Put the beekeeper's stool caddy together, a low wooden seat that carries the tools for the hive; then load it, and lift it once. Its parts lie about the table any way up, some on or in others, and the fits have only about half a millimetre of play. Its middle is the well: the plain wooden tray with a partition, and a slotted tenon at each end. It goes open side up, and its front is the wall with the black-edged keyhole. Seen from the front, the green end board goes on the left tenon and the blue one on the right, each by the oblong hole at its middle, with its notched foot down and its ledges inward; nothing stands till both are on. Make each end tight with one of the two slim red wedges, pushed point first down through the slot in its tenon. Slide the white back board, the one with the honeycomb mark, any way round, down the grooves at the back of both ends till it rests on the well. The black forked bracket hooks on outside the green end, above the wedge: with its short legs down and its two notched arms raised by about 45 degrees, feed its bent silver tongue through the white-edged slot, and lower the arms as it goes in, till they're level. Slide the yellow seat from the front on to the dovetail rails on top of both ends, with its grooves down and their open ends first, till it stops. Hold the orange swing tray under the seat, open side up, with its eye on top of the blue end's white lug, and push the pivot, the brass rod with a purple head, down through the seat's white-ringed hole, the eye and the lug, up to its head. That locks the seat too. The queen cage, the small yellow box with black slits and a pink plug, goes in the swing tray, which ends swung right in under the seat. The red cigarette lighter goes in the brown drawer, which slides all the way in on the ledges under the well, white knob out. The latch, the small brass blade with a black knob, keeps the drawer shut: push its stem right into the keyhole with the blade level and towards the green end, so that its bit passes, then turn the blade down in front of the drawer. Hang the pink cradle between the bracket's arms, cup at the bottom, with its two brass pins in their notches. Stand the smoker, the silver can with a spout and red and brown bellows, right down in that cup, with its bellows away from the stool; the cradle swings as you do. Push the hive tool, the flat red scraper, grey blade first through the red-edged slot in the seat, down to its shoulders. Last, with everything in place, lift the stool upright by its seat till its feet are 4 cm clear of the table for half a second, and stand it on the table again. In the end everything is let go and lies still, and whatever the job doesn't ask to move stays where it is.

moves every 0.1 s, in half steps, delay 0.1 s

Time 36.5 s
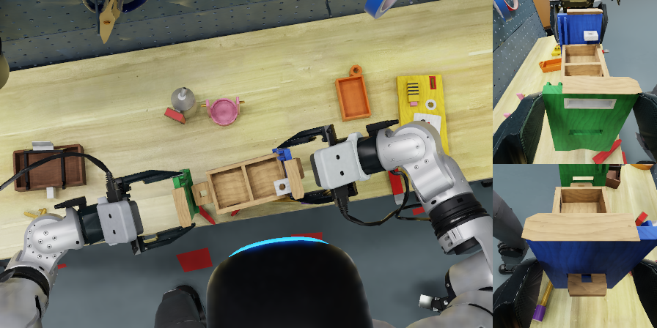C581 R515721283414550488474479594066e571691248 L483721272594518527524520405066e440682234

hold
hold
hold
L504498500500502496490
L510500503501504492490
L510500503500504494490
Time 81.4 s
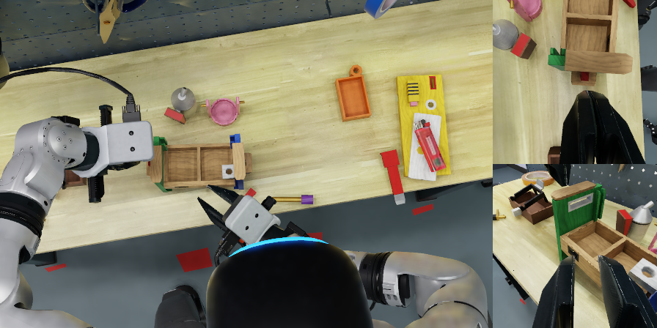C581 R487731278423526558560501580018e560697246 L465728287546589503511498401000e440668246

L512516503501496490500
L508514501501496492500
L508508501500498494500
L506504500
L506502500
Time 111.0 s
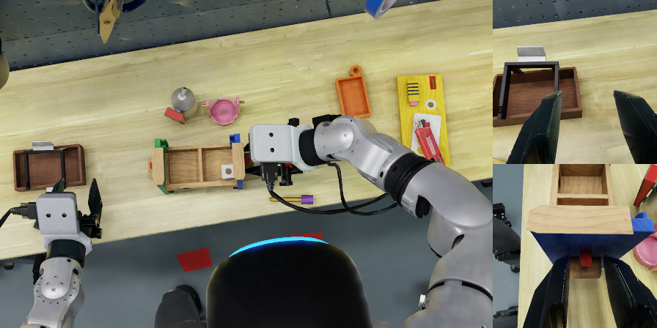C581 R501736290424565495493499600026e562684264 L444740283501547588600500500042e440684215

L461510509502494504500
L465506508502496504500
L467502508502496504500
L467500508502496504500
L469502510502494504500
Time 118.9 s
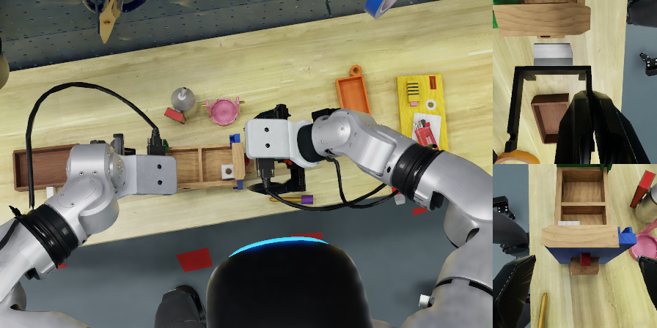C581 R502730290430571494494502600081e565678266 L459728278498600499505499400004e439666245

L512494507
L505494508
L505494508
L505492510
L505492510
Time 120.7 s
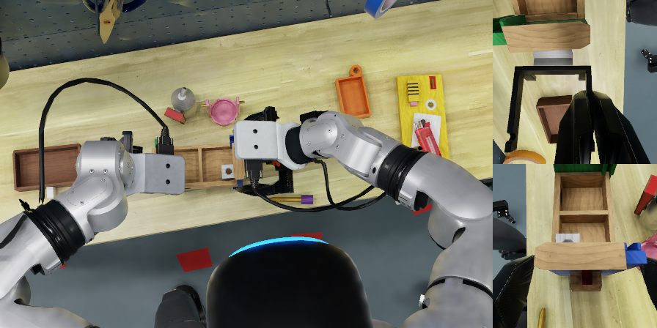C581 R497733290429570494494503600081e561681266 L460727278496600499502499400004e440666247

R496512500
R502506500504498498460
R498504496502498498460
R498504496502498498460
R500504496502498498460
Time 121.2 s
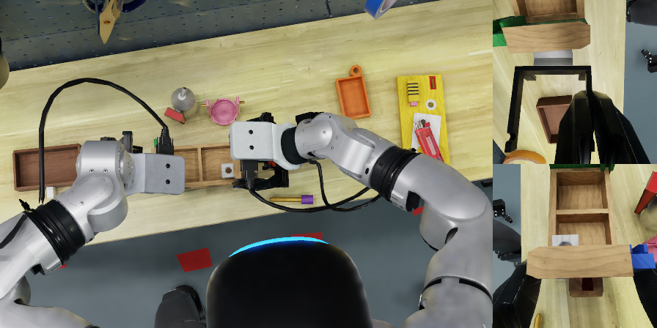C581 R496735290429570495495502600066e559682266 L460727278496600499502499400004e440666247

R500504496502498498460
R500504498500498498460
R505502492500500498490
R509500489500504498490
R515500483498506498490
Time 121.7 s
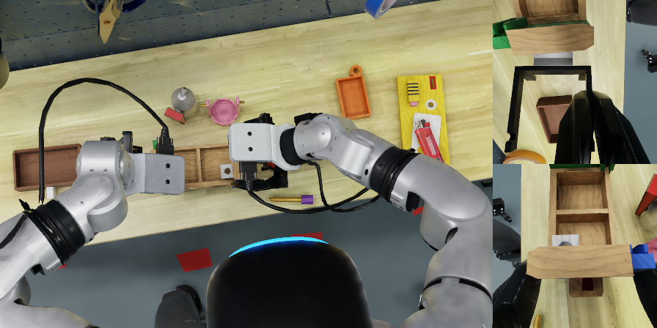C581 R496734290429570496494500600066e560682266 L460727278496600499502499400004e440666247

R517500481498508500490
R513500487496506500490
R507500490496504500490
R502500496
R502500496
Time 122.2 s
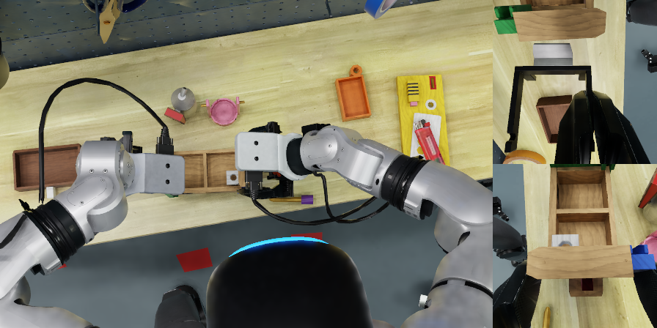C581 R498734288430571499497499600066e563682265 L460727278496600499502499400004e440666247

R508508495494504498490
R515516493494504494490
R515516493494504494490
R519522491495502492490
R521526489493504489490
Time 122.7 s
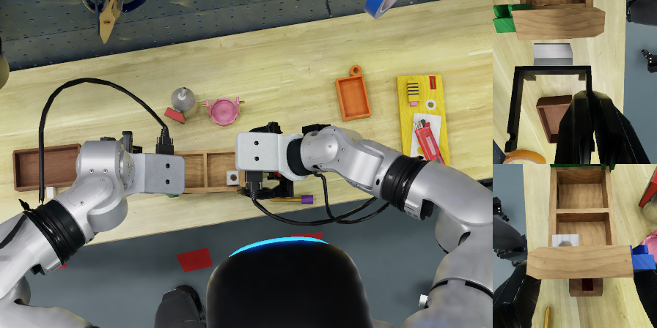C581 R498734288430571499498499600066e563682265 L460727278496600499502499400004e440666247

R525530490493504487490
R527532490493504487490
R531536488491504485490
R533540486491504483490
R533542484491506483490
R533540484491506483490
R533540484491506483490
R533540482489504483490
R533540484489504483490
R533540484491504483490
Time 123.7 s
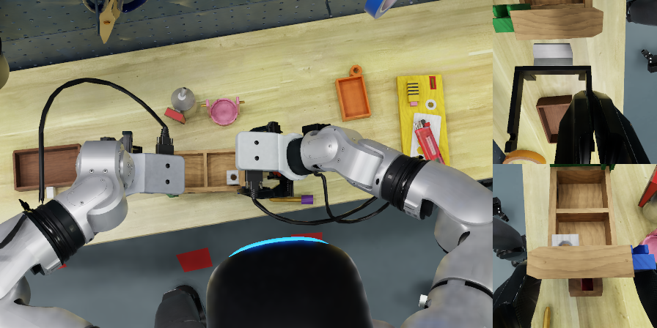C581 R498735288430571499498500600066e563681265 L460727278496600499502499400004e440666247

R533538484491504483490
R533538484491504483490
R533538482491504483490
R533538484491506483490 L506500500500498500497
R533540484491506483490 L512500501
R533540484491504483490 L514498499500496500497
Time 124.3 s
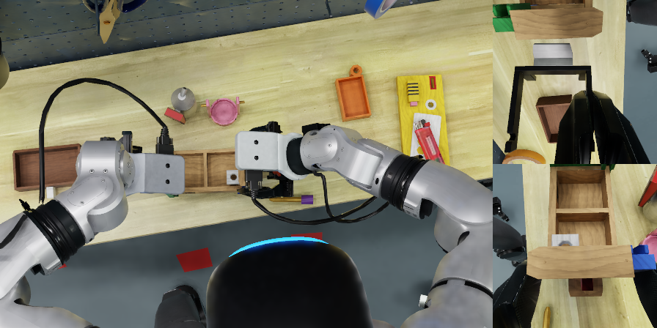C581 R498735288430571499498500600066e563681265 L461727278496600500502500400004e440666247

R533538482491504483490 L516500499
R533540484491504483490 L516500497
R533538484491504483490 L518500499
R533540484491504483490 L516500499
R533538484491506483490 L514500499
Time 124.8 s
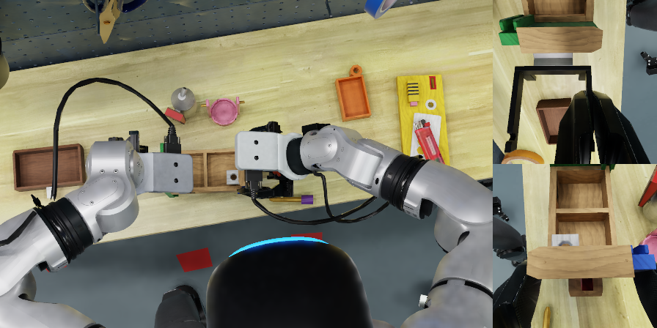C581 R498735288430571499498500600066e563681265 L463727278495600500504500400004e441666249

R533538484491506483490 L514502499
R533538484491504483490 L518502499
R533538484491504485490 L520502499
R533538484491504485490 L520500499
R533538484491504485490 L516500499
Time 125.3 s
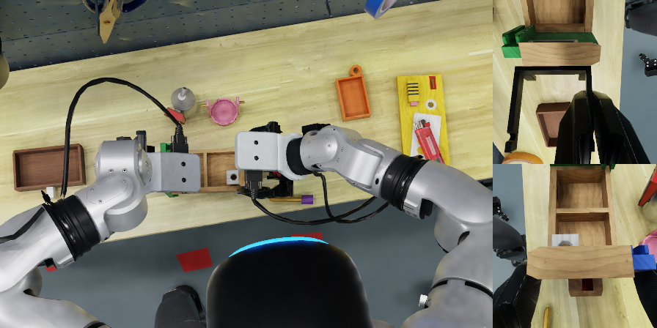C581 R498735288430571499498499600066e563681265 L465727278496600499505500400004e442667250

R533540484491504483490 L512500499
R533540484491504483490 L508500501
R533540484491506483490 L506500500
R533538484491506483490 L506502500
R533538484491504483490 L506502500
R533538482491504483490 L506502500
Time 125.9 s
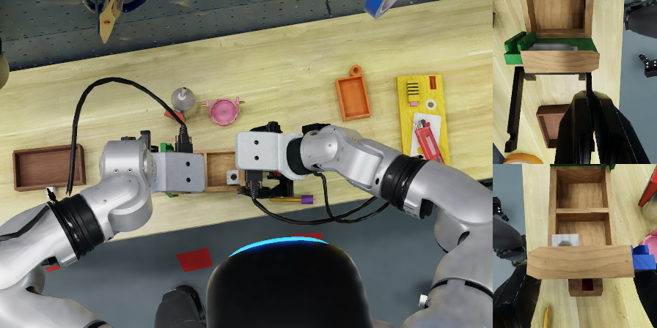C581 R498735288430571499498499600066e563681265 L467727278495600499505500400004e443667251

R533540484491504485490 L504500500
R533538484491504485490
R533538484491504485490
R533540484491506483490
R533540484491506483490
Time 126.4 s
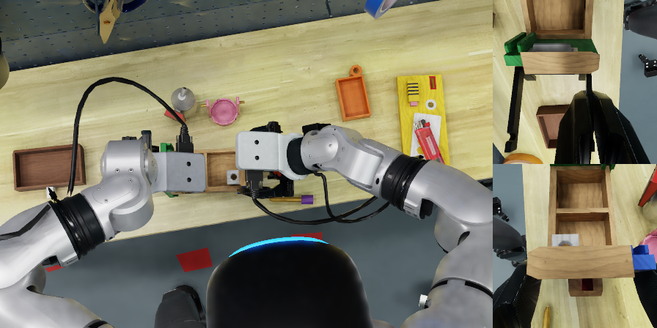C581 R498735288430571499498500600066e563681265 L467727278495600499505499400004e443668250

R531538484491504483490 L500504498501500484497
R531538482491504483490 L498508498500500470497
R533538482491504483490 L498510500501500458497
R533538484491504483490 L500510500501500456497
R533538484491504485490 L502508500501500454497
R533538484491504485490 L504508498501500454497
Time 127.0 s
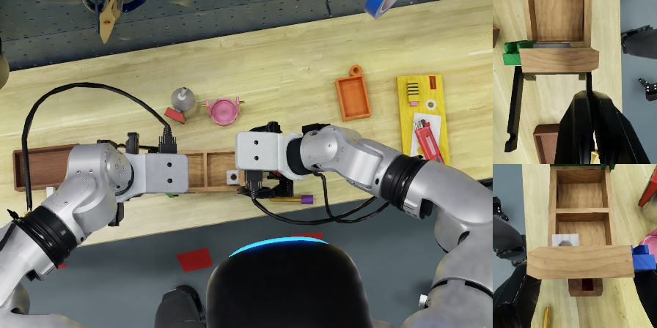C581 R498735288430571499498499600066e563681265 L466729278522598500504500400004e439668243

R533538484491506483490 L504508498501500454497
R533538484491506483490 L502508498501498454497
R533540484491504483490 L502510500501500454497
R533538484491504485490 L502510498501500454497
R533538484491504485490 L502510498501500454497
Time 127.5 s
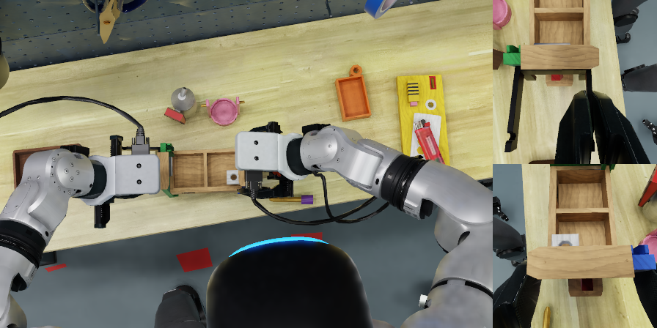C581 R498735288430571499498499600066e563681265 L467732278550587501503499400004e438671239

R533538484491504483490 L502510498501498454497
R533538484491504483490 L502506498500498468497
R533540484491504483490 L500502496501498484497
R531538484491504483490 L498500496
R533538484491504483490 L498500496
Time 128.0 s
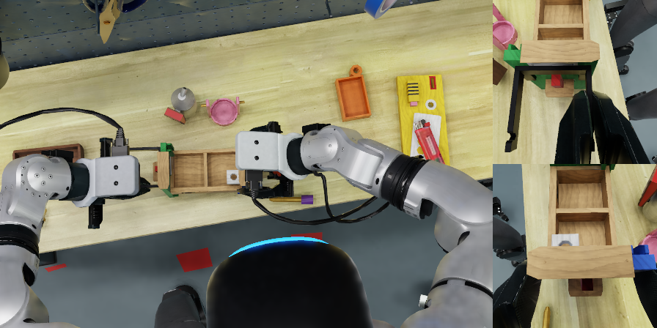C581 R498735288430571499498499600066e563681265 L467734278568573502503500400004e440678240

R533538484491504483490
R533538484491504483490 L498500496
R533538484491504483490
R533538484491504483490
R533538484491504483490
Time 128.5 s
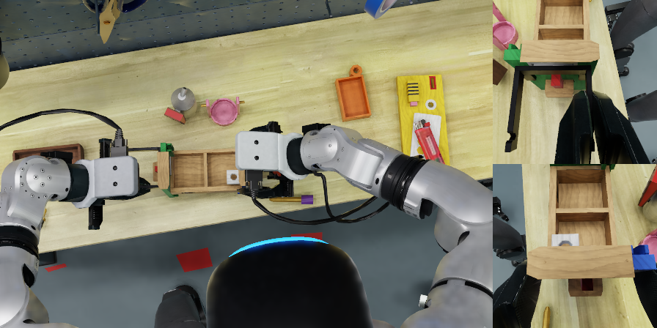C581 R498735288430571499498499600066e563681265 L467734278569572502504500400004e440678240

R525530488493504487490 L498500498498500500519
R519522489495504492490 L498500498498500500519
R515516493496502494490 L498502500498500502515
R510512495496502496490 L498502502
R508510497496502496490 L498504500
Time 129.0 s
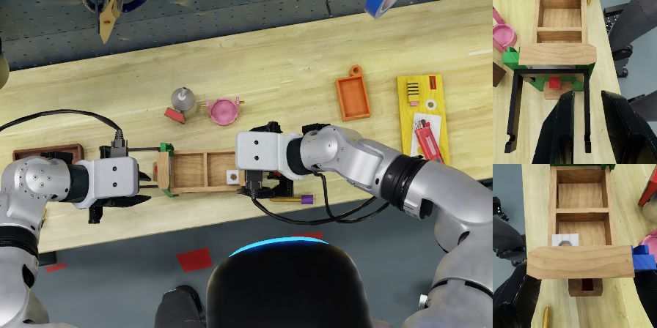C581 R498735288430571499498499600066e563681265 L467733278570572502503499400022e440678240

R506508496498500498490 L498502500
R502504498498500500490
R498498500500500502490
hold
hold
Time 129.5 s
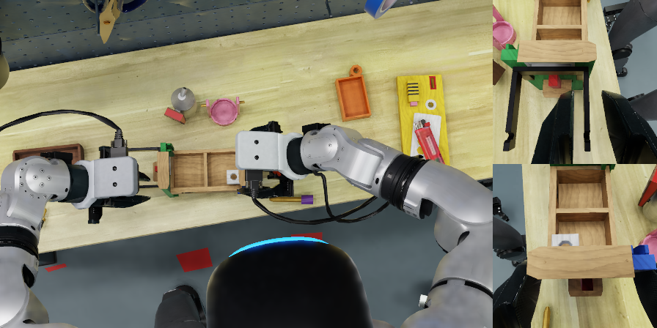C581 R498735288430571499498500600066e563681265 L467734278569572502504499400022e440678240

hold
R500500500500500500515
R500500500500500500515
R500500500500500500513
R496496502
R496496502
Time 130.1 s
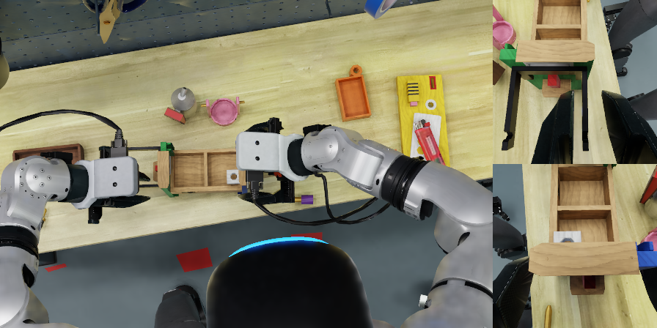C581 R499735288430572499499500600080e563682265 L467734278569572501504499400022e440678240

R498496502
R498496502
R498496502
R500498504
hold
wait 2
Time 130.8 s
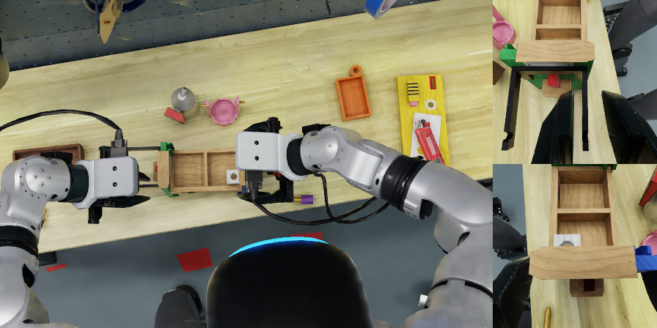C581 R498735288430571499498500600080e564681265 L467734278569572501504499400022e440678240

hold
R516486501 L484484501500496498500
R530470500 L468468500500492498500
R550472508498514498500 L467456508505478490500
R557480514494526496500 L479456513507466484500
R563498521492538493493 L491464515507460480505
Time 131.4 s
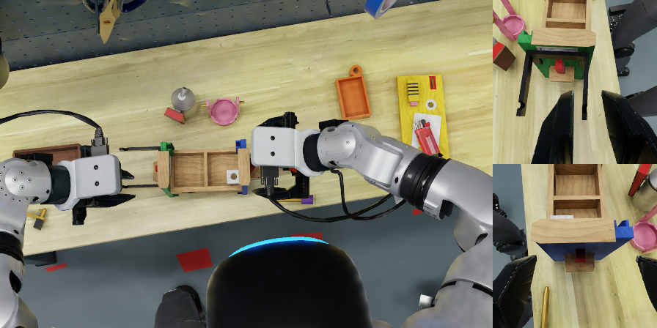C581 R507731290432573504504499600080e569678264 L462729278570571510514500401022e438674236

R565508523491542491493 L491468519509458483505
R565514523489544491492 L489476519507456482505
R570514525491544489500 L485480519507456484500
R573516521489544489493 L483484519505454484500
R577516518489546489495 L477488516505454486500
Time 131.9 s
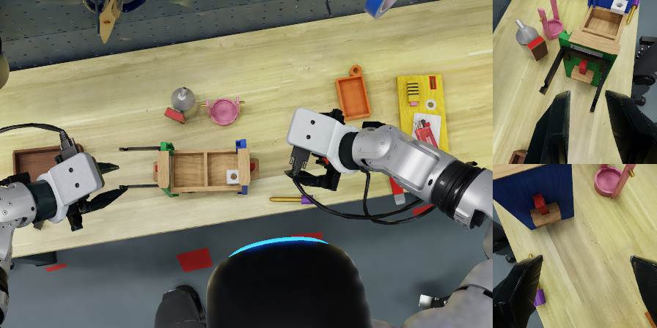C581 R519733295440578518531502595069e576676260 L460725280570563533542501409028e435671230

R579516516487546489493 L473492514505454488505
R581516514487544487495 L471496512503454490505
R583516510487544487492 L467502510501454492505
R588518508487544487495 L465506508500454494500
R590518504485544487495 L462512503498454496505
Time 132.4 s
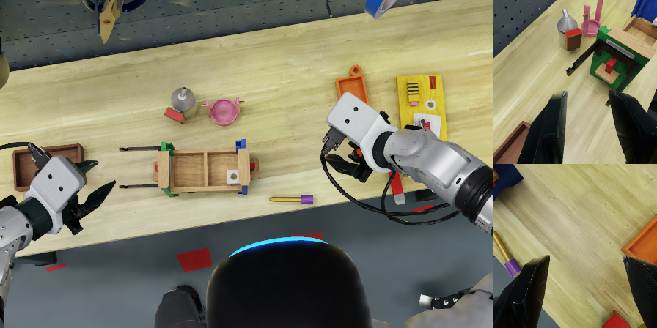C581 R536736299455585528560505580057e580674257 L455726282559558556570498429034e434669225

R590518502485544487500 L458514501498454496500
R594516497483544485500 L456520497496454498505
R597516495483544485500 L454524495496454498500
R567512495487530489500 L470516496496470498500
R567512491487530491500 L469520492494470500500
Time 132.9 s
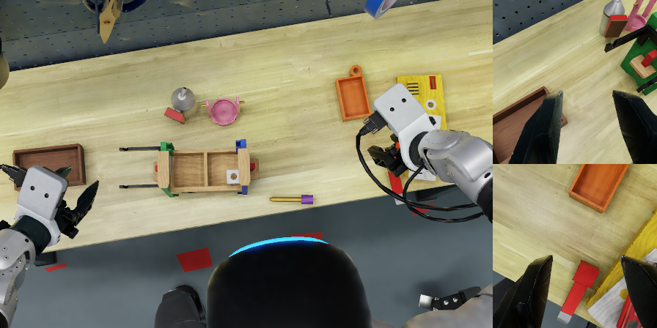C581 R553739301473591531581505559054e583672255 L447730282539559571589495455040e434669222

R577512487485534489500 L465528487492464499500
R563510488489528491500 L473526486494472500500
R569510485487530489500 L469530484494470500500e505516484
R578510482483534489500 L463536481492466501500
R567508485485528491500 L467528484492472501500
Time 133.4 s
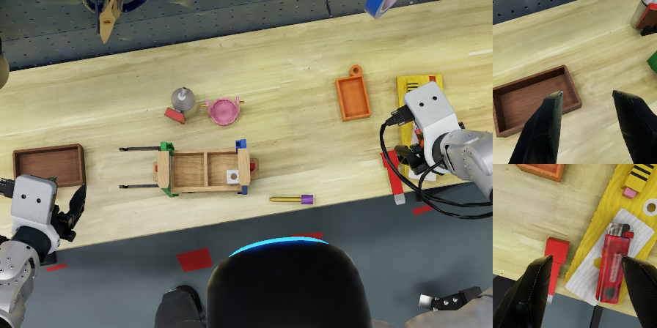C581 R565741300484595527591504542054e583671254 L442735281523562575597494475040e434671220

R541506487490516493500 L465528485492472503500
R517502493496506498500 L464536477490472503500
R511502493 L466538475490472503500
R513502493 L470536476490476503500
R510502495 L476532476492482503500
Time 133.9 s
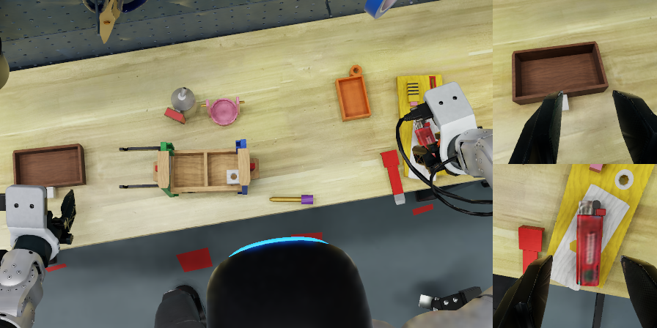C581 R571742299489596524594502534054e583671254 L436741279507566575600495496040e435674219

R508502495 L480530476492484503500
R506502494 L483524479492488503500
R504502494 L487522481492490501500
R504502496 L487522481492490501500
L487520483494490502500
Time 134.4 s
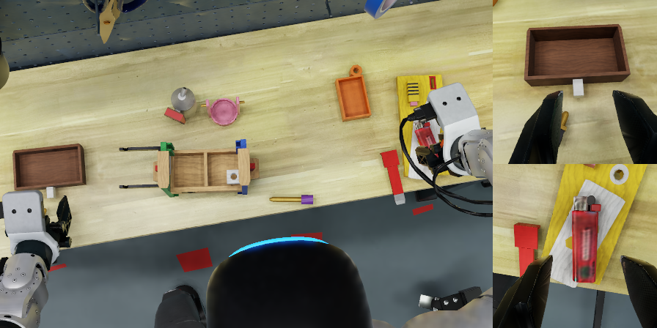C581 R572742299490597524594502533054e584671254 L433745277498569573600497505040e436677218

L487518485496490502500
L491514487496494502500
L495510490
L497506490
L499506490
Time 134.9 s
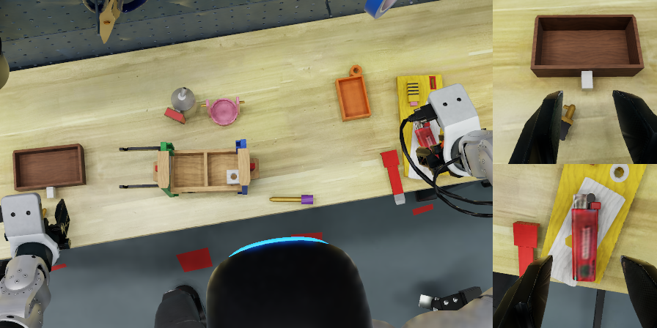C581 R572742299490597523594502533054e584671254 L431747276494570571599498510040e437678218

L499506490
L499506490
L499506492
L500504494
L500502496
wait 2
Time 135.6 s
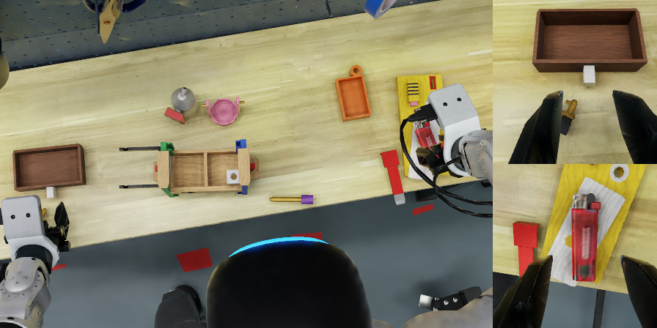C581 R572742299490597524594502533054e584671254 L431748275494571571599498511040e437678218

hold
R498504502500500502495 L500504504500500500496
R498508504500500504495 L499508508
R498512504498500506500 L501512512
R498514506 L501510516
R500516504498498506500 L501510516
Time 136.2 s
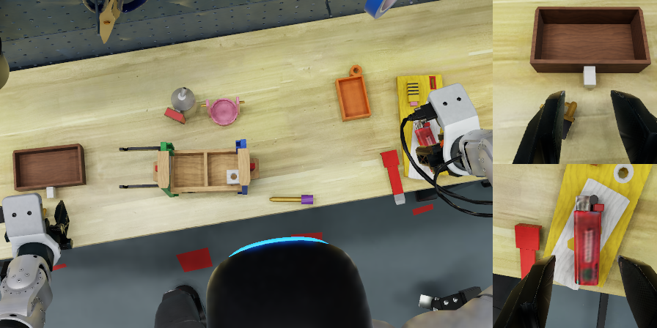C581 R572743299487596523594505532049e583672254 L431749276493571571599498511037e437680219

R500516504498498506500 L501510516
R500512504 L503508512
R500512504 L501508512502502500500
R498512504 L501508514
R498514504 L501510516
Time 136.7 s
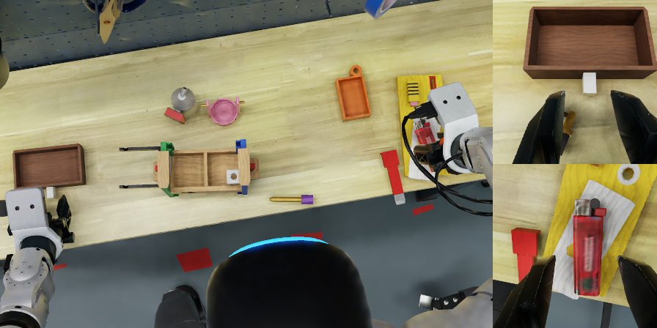C581 R571746300483596522594509533049e581674256 L431752278494571570599498511037e439682221

R498514504 L499510518
R498512502 L499510514
R500508502 L499506510
L502500506
R498502500498498500460 L504498506502502500463
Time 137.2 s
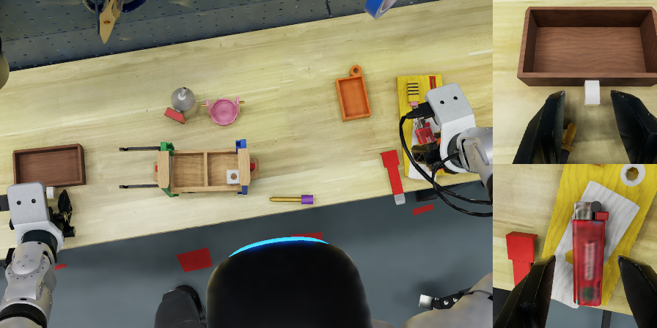C581 R571748300484596522594509532049e579676257 L431754280493570571599498511037e441685223

R498502500498498500460 L504498506502502500463
R498502500498498500465 L502498504500500500477
R500502498500498500477 L504498504500500498491
R500502498500500500477 L504498504500500498491
R500502498500500500478 L502498502500500500491
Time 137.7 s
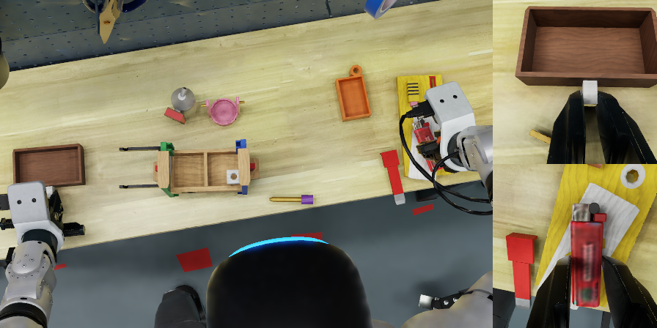C581 R571748301483596521594509533023e579676257 L431754281494570571599498511010e441685223

hold
hold
hold
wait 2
R500480500500498500490 L498478500
R498460502502494498490 L498458498
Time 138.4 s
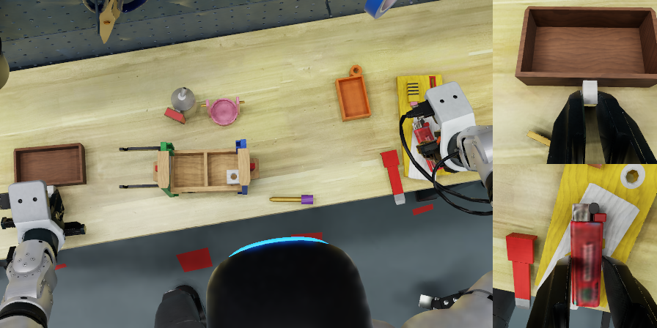C581 R571748301483596521594509533023e579675257 L431753281494570571599498511010e440684223

R488454501502484498490 L506434498
R478460502504476500490 L518424503
R478470502504476500490 L522430508502502494491
R482476503504474496490 L537436509502504494491
R482480503506474496490 L547436509500504496491
